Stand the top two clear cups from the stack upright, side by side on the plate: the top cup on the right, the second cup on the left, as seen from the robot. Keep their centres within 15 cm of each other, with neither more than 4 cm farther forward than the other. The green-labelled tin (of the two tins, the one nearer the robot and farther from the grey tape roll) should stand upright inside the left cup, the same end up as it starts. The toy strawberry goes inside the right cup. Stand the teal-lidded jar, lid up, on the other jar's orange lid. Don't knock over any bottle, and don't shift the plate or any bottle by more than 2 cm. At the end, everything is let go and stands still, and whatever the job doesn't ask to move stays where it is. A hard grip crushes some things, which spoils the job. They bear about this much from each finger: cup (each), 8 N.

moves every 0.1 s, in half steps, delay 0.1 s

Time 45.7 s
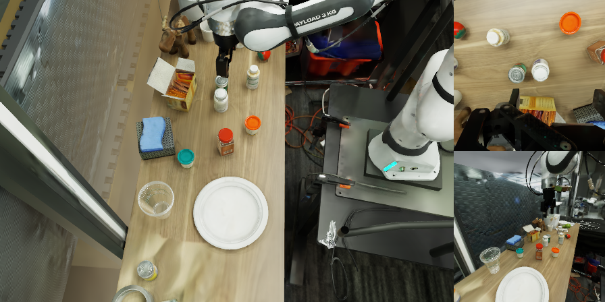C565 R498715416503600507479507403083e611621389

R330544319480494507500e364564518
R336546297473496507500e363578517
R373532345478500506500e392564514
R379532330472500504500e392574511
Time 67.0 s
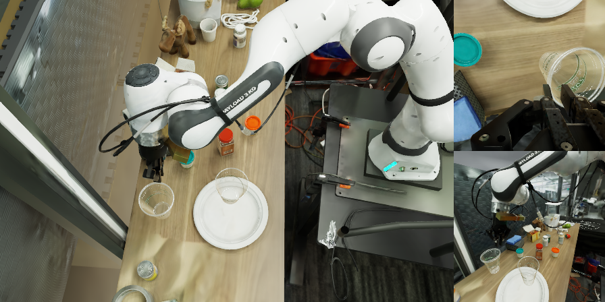C565 R454742346496597476483475405015e570648390

R503510499
R504518498
R505524496
R503524495
R502526492
R498526492
R496528491
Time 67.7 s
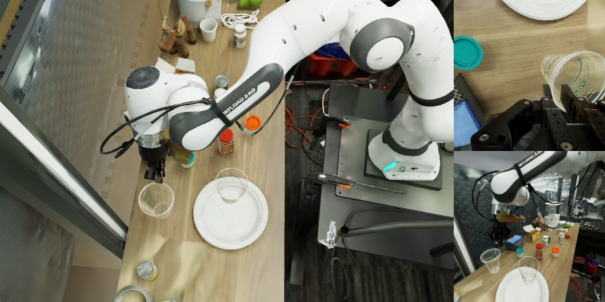C565 R455744346497597476483476404015e569649390

R493530491
R493528491
R492524493
R492518493
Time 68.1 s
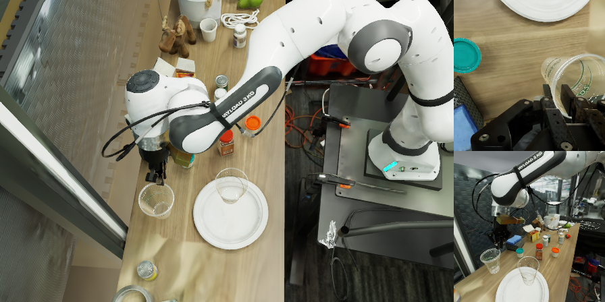C565 R455747345498597476484476404015e569650390

R491514495
R493512496
R493512496
R496510495
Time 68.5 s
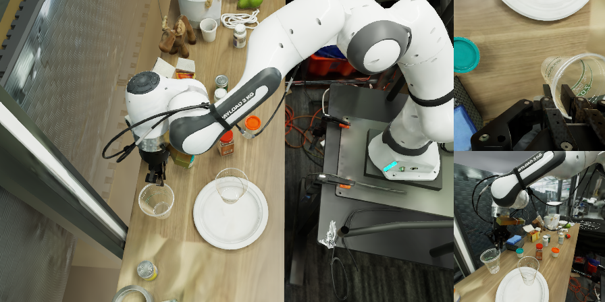C565 R455747345497597476484476404015e568650390

R498508496
R498504499
hold
hold
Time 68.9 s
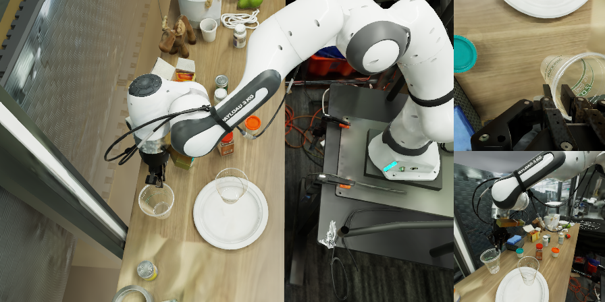C565 R454749345496597476484475404015e568650390

hold
R500498500501500498487
R500498500501500498487
R500498500501500498490
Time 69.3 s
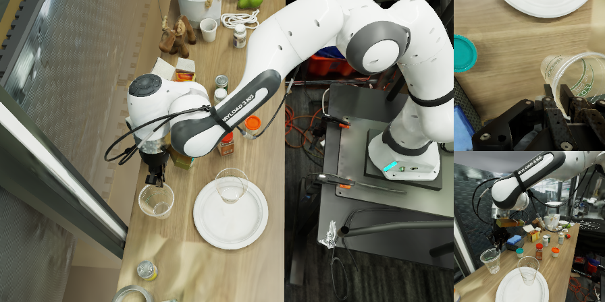C565 R454749345496597476484475404008e568650390

hold
hold
hold
hold
hold
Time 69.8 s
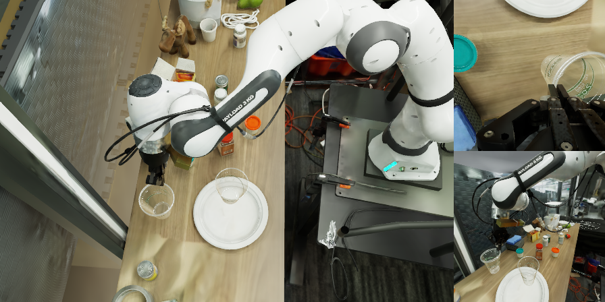C565 R454749345496597476484476404002e568650390

hold
hold
hold
R498488499
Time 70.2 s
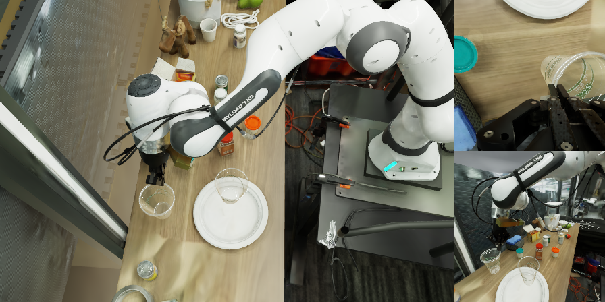C565 R454748345496597476484476404002e568650390

R498476499
R498434499
R501396498
R505362499
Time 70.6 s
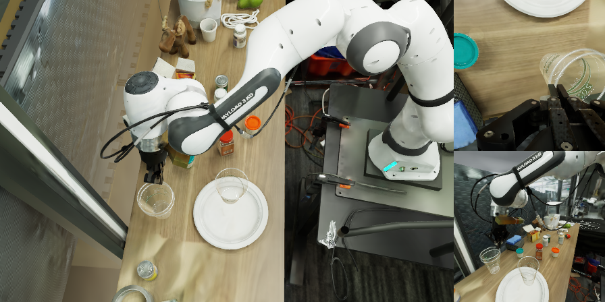C565 R453745345497597477484476404002e569650390

R509342496
R531354486497490501498
R551374476496480500498
R579420465496458500498
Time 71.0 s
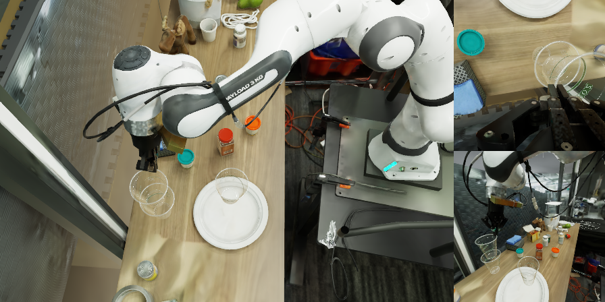C565 R454724345496598478485478404002e573645388

R600456459494442499498
R618486458494430499498
R629500457494426499498
R637504460496424500498
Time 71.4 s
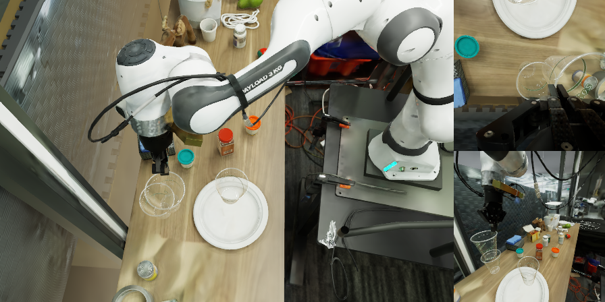C565 R464715338503597477510477403002e578639388

R641502462497422501498
R639506465499422502498
R635510468499424502498
R611542477499442502498
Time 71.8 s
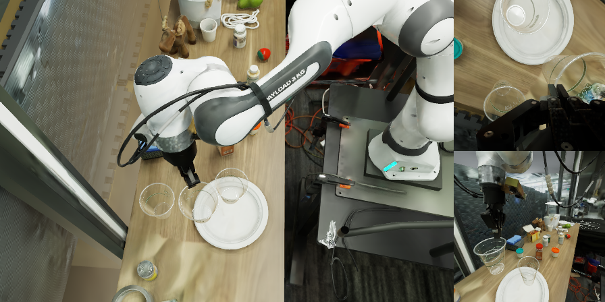C565 R481716330512597479545476414002e584634387

R588574489497460501498
R558594499496476502498
R535602504495486504498
R519590507495492504498
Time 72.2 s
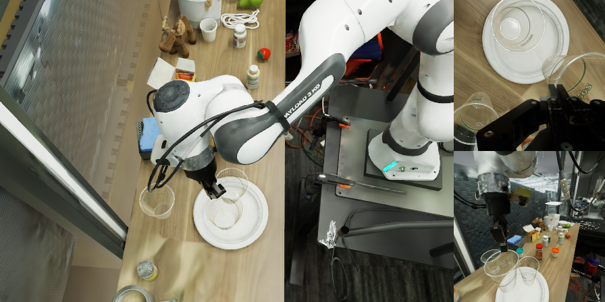C565 R492725327517597483560476424002e587632386

R510576506495494504498
R506556506497494505498
R502540504496494507498
R503524502496494507498
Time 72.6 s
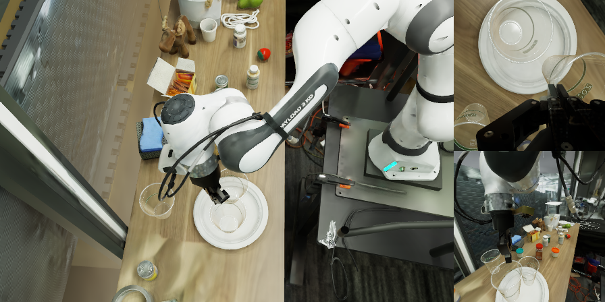C565 R494736328518597483561475425002e585633387

R503514502496494507498
R503508502497494505498
R502508504497496505498
R502508504497496505498
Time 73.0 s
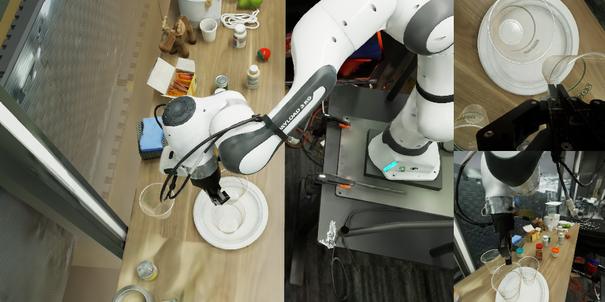C565 R494737328518597482561475425002e585633388

R502508504497496505498
R505506503497496505498
R505502503
R506496501
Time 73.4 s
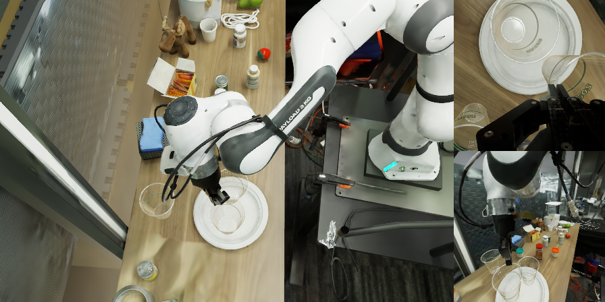C565 R493739328517597481563475426002e585633388

R507492500
R505490499
R504492498
R504496498
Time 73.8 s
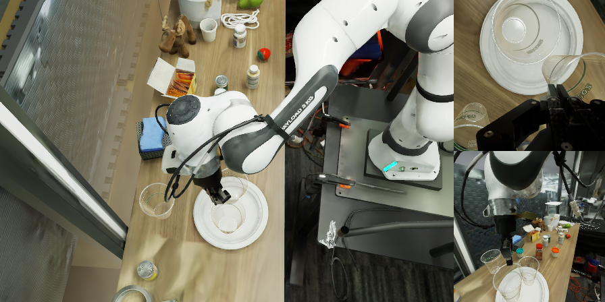C565 R494738328516597482564476427002e586633388

hold
hold
hold
hold
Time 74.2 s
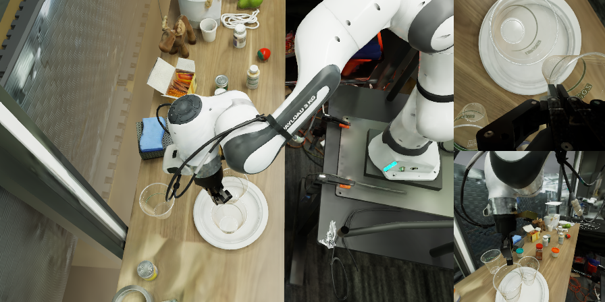C565 R494738328516597481563476426002e586632388

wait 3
R497518498
R498534496
R498544496
R495548497
R494544499
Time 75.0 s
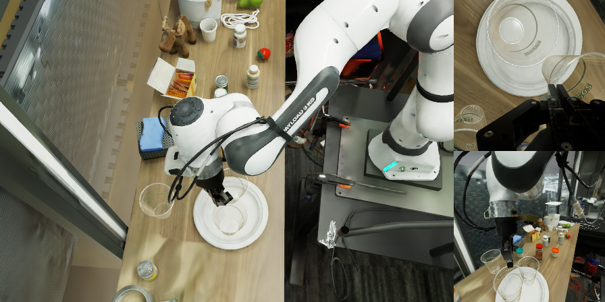C565 R495741328516597480563475426002e586633388

R490538501
R490532501
R490530501
R490530501
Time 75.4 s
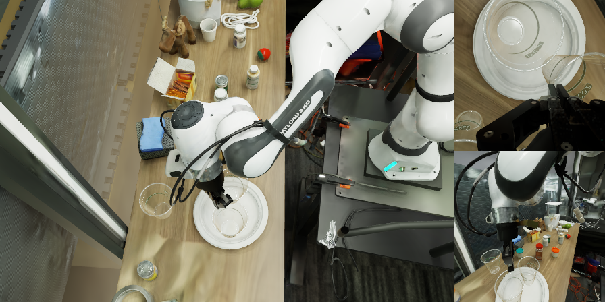C565 R495745327516596479562474426002e584634389

R490532501
R490530501
R491524499
R491518499
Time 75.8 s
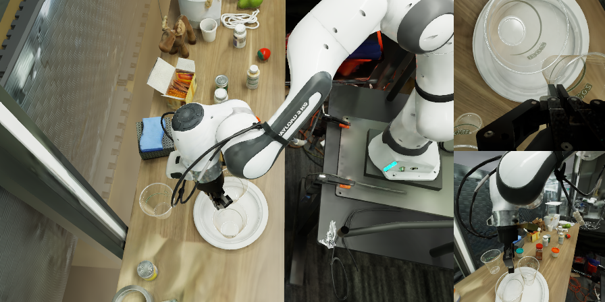C565 R495747328516596479562474427002e583635389

R491514499506498501498
R490514501506498501498
R491512499
R492506498
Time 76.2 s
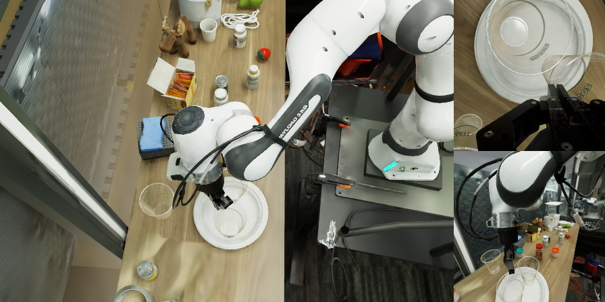C565 R495749328516597481564475427002e583635389

R492502498
R492498498
R494498499
hold
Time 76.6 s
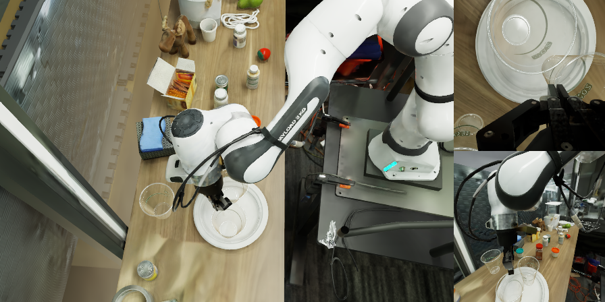C565 R494750328515597482564476427002e582636389

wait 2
R504498500
R504498500
R503498502
R503498502
R503498502
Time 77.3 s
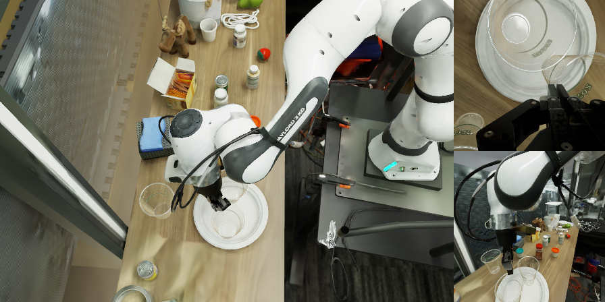C565 R493750327515597482563476426002e581636389

hold
hold
hold
hold
R502498501500500500514
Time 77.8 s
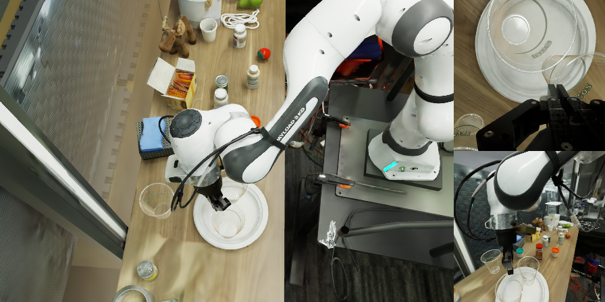C565 R494750327516597482563476426002e581636389

R502498501500500500513
R502498501500500500510
hold
hold
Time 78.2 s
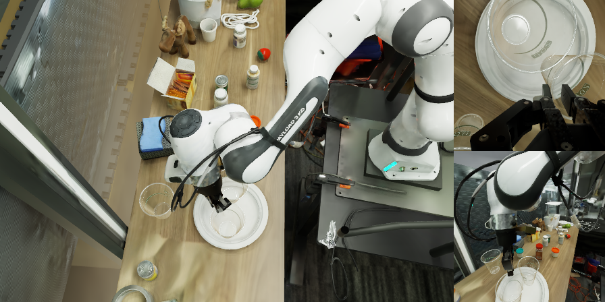C565 R494750327516597482563476426015e581636389

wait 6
R498478508
R495458513
R494456554501496503500
R496460590502492504500
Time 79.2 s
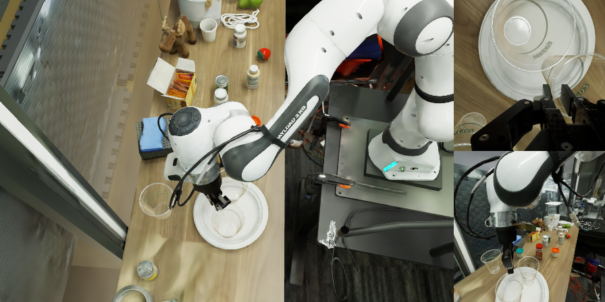C565 R493747329516597483563477426015e582635389

R503476625501486505540
R510492645501484505540
R518502652503482506540
R522506649503482506540
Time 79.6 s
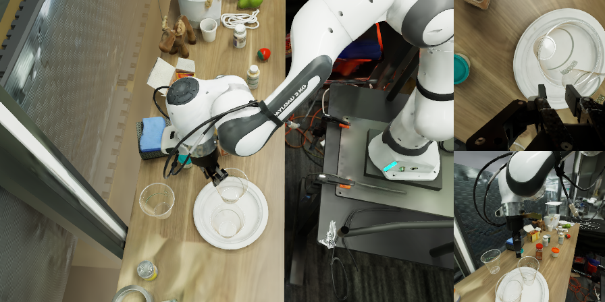C565 R491742347514598486567480428030e587632392

R523506648504482509533
R520504648506480510525
R517504649505480512517
R513506649506480513509
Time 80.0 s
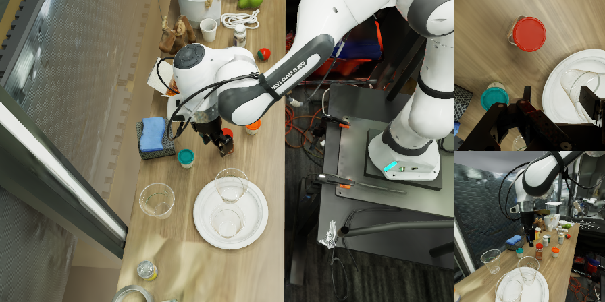C565 R493742370513598489572483433062e593629397

R512508650506480513500
R509508651506480513500
R509508651506480513500
R507508650506480513500
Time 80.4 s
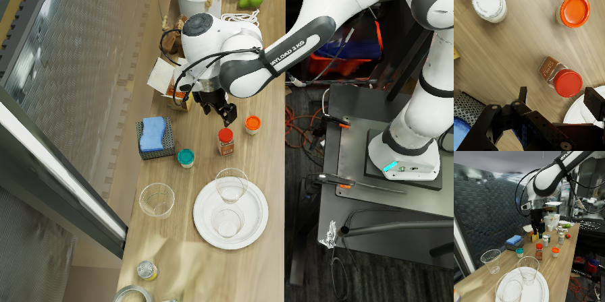C565 R494742394510599492577487438067e597628400

R505508649506480513500
R506510647506478513500
R503510641506480513500
R502510635506480513500
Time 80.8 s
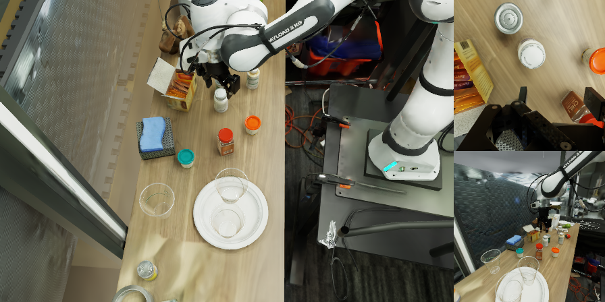C565 R495742418506600496582492443067e599627404

R497518616507480511500
R493528600506480510500
R487542569504484509500
R483556548500488507500
